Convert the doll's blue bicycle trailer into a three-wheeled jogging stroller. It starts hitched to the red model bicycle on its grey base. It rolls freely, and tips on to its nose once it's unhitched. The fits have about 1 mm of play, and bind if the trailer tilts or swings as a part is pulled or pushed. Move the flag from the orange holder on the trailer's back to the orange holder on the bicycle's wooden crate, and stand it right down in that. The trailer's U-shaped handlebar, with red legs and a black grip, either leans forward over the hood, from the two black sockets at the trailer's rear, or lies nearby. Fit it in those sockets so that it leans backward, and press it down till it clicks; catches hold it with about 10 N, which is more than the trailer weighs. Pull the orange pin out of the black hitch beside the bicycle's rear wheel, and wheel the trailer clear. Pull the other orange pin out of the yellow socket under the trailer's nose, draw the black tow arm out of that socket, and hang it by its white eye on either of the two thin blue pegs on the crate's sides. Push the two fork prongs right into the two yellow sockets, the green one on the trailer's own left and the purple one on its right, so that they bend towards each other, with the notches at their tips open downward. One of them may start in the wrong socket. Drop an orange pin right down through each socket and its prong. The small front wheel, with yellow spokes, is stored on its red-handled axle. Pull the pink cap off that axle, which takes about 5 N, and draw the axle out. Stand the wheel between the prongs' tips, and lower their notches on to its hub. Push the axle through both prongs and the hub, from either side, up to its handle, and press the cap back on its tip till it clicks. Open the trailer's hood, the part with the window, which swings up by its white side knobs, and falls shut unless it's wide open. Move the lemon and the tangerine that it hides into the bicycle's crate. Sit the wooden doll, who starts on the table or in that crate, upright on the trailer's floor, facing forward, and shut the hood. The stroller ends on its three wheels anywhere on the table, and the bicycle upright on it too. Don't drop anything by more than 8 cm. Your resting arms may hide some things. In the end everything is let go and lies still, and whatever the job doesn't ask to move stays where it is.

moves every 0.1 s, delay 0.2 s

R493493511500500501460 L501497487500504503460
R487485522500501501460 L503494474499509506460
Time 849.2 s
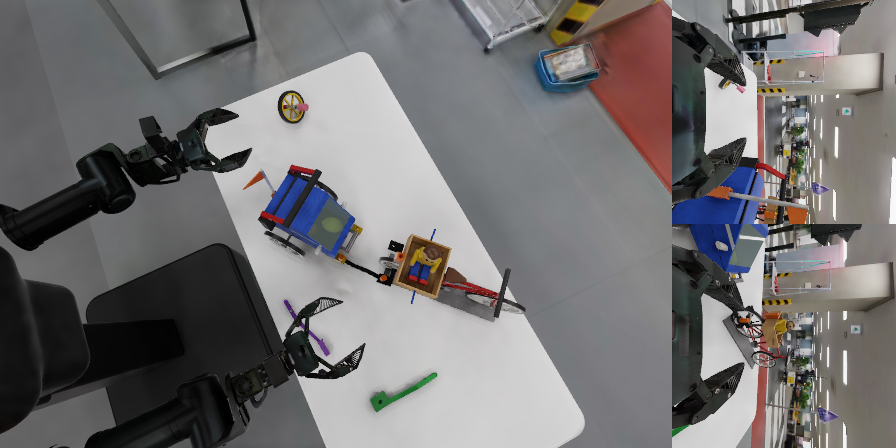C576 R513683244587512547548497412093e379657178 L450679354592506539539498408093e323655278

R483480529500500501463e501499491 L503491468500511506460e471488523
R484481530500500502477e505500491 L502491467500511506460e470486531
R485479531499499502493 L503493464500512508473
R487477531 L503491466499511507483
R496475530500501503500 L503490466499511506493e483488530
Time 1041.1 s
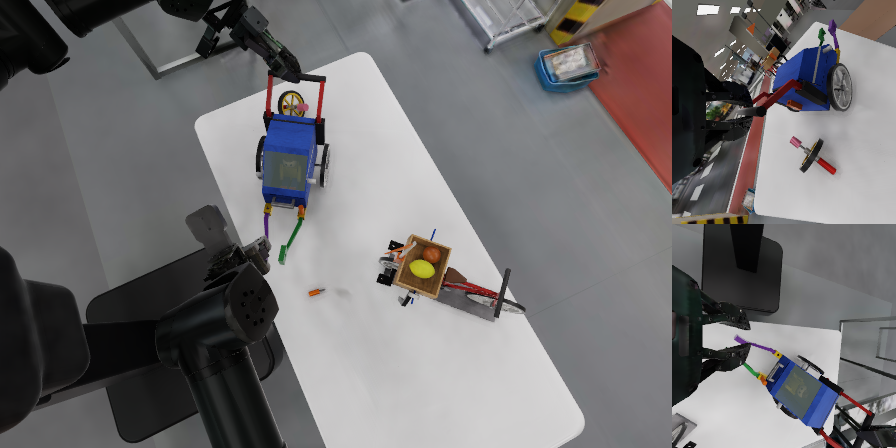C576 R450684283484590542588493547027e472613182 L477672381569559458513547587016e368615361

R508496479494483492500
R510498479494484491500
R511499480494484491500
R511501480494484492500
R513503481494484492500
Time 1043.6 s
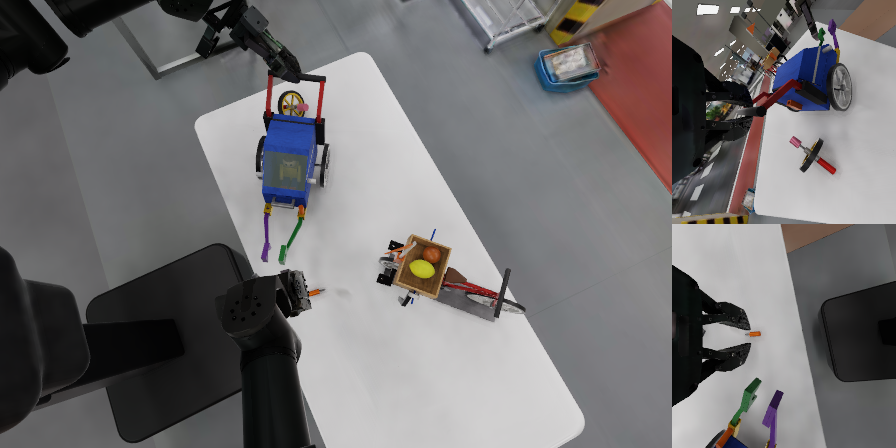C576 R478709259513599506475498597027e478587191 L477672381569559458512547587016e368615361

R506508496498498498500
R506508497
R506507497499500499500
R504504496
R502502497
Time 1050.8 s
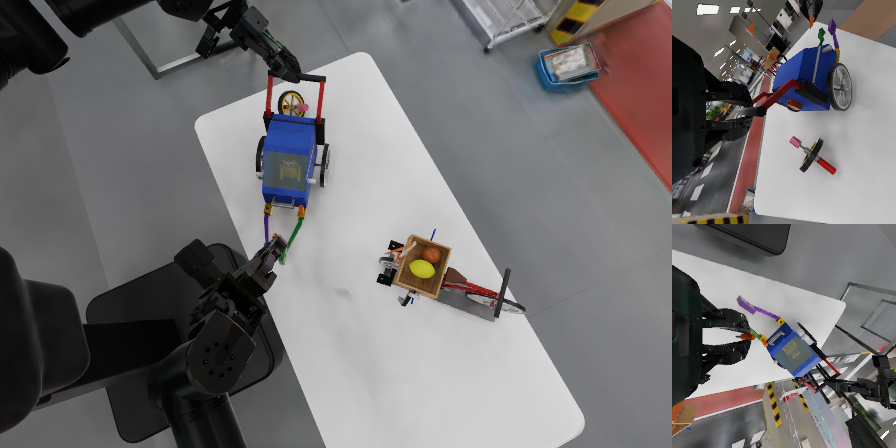C576 R464683288521569569575443534012e466619166 L477672381569559458512547587016e368615361

R488504512511514507490
R488506511511515508490
R489505512511515508490
R488507512511514508490
R489507512511514507490
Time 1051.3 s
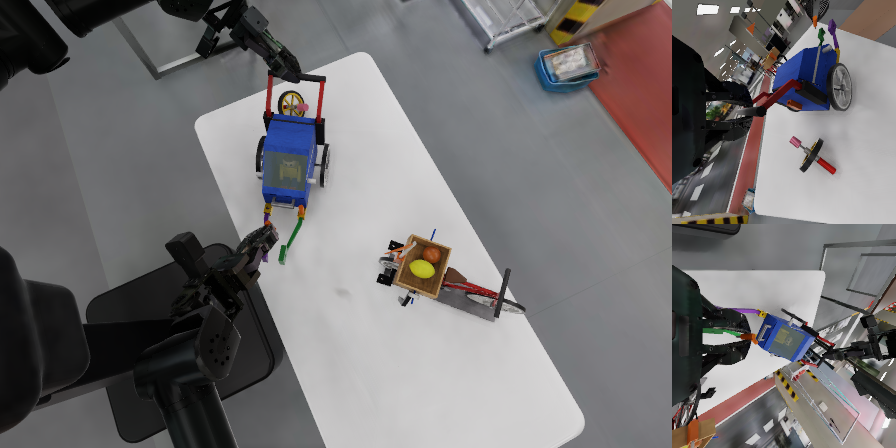C576 R460683294532557575585447504012e456634168 L477672381569559458512547587016e368615361

R489509511511515507490
R488509512511515508490
R488511512511514508490
R490510512511514507490
R489512511510514507490
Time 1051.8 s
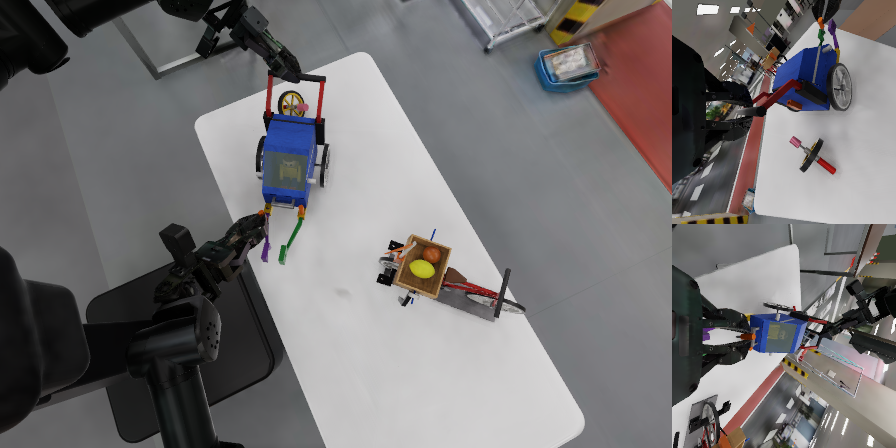C576 R455685302548544576587462467012e437650172 L477672381569559458512547587016e368615361

R489511512511515507490e458518514
R490512512511515507490e459516516
R489514512510514508490
R497513511506509505490
R504511510502504502490
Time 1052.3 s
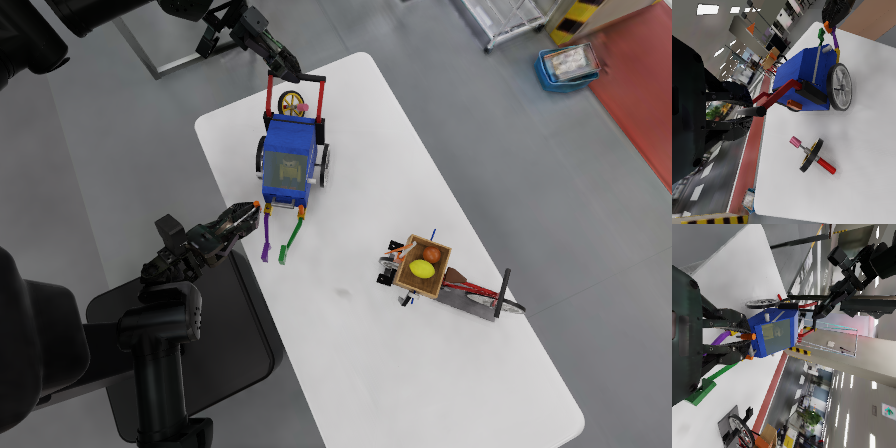C576 R451689308563535569577482439012e420658178 L477672381569559458512547587016e368615361

R509507507501502501490
R507504507
R507503506501501500490
R504502505
R503503503e508499504
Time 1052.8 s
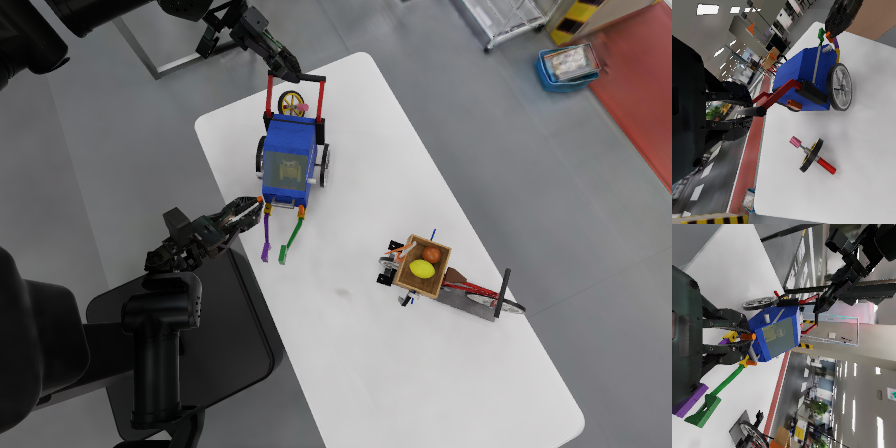C576 R452693312566534567574488433012e415660184 L477672381569559458512547587016e368615361

R504504502e510498504
R505505502
R504505501
R502502501
hold
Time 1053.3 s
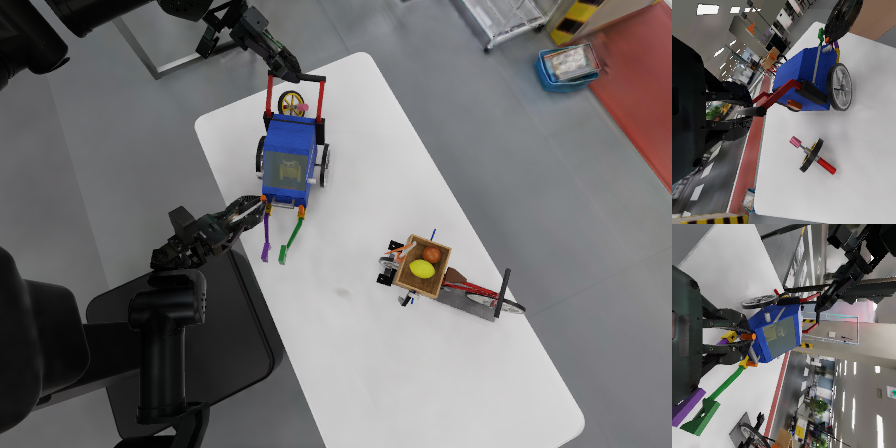C576 R453696313567534566573488433012e417660186 L477672381569559458512547587016e368615361

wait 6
R499502500501500499490
R499504499
R499507498
R500507497499500499490
R500508497
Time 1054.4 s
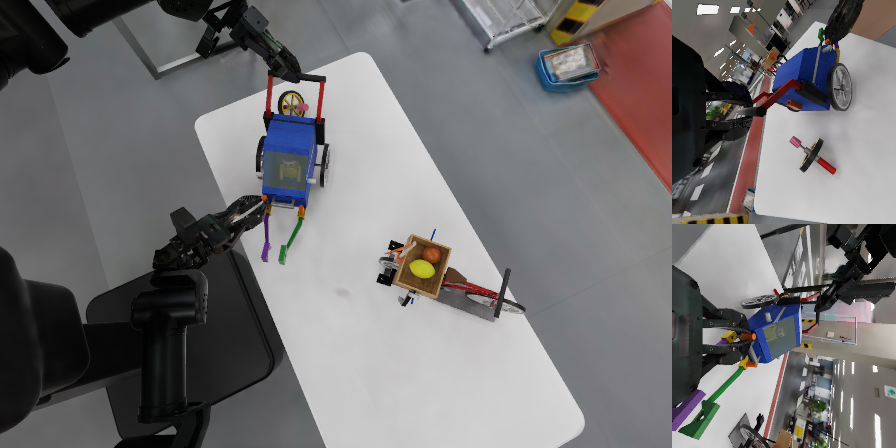C576 R454696314567533567573488433012e417660186 L477672381569559458512547587016e368615361

R499508497
R499509497e505499500
R499509497e506499500
R499507498
R499508497
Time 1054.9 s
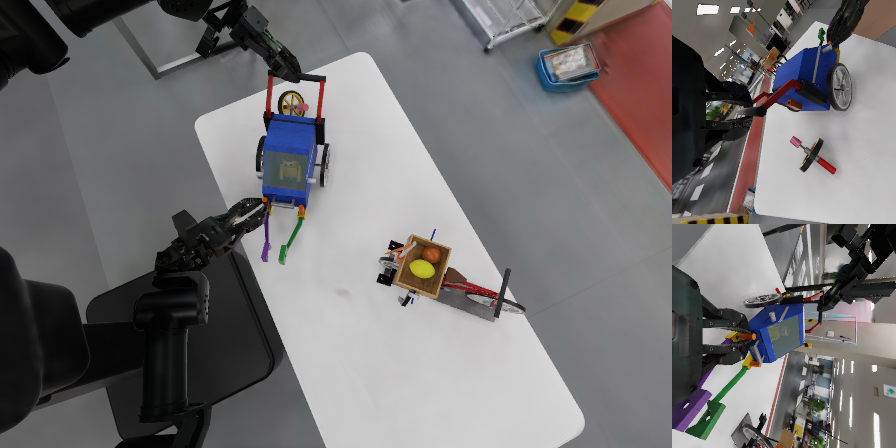C576 R454699313567532567573488433012e417660186 L477672381569559458513547588016e368615361

R499508497
R499508497
R499505498
R499503498
R499502499
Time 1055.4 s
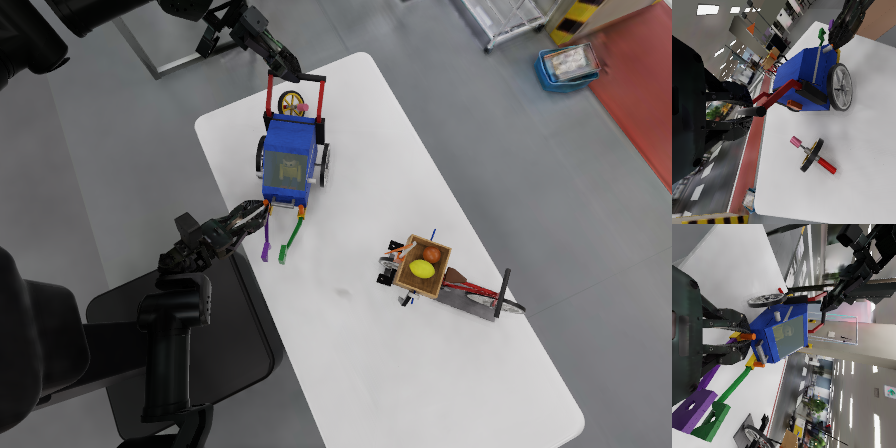C576 R454702313567532567573487433012e418660186 L477672381569559458513547588016e368615361

R499502499
R499502499
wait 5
R499501499500500500514
R500501499500500500508
R500501499500500500506
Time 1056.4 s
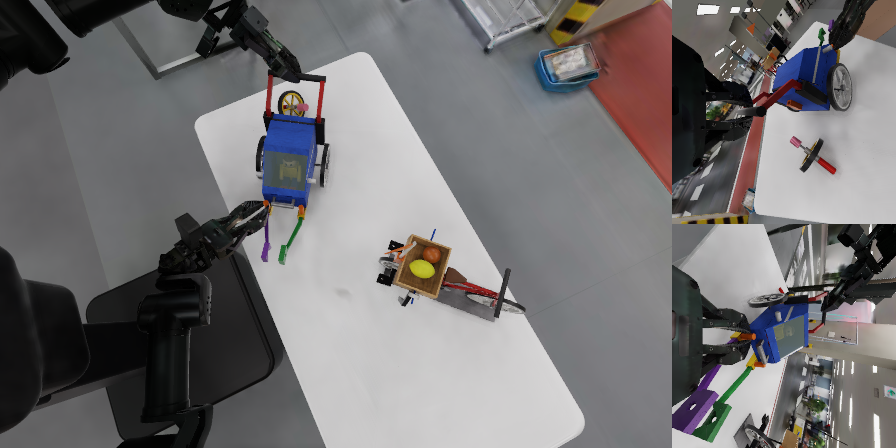C576 R454702312567532567573487433013e418660186 L477672381569559458512547587016e368615361

hold
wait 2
R497497495
R493495492
R483492484
R477489478
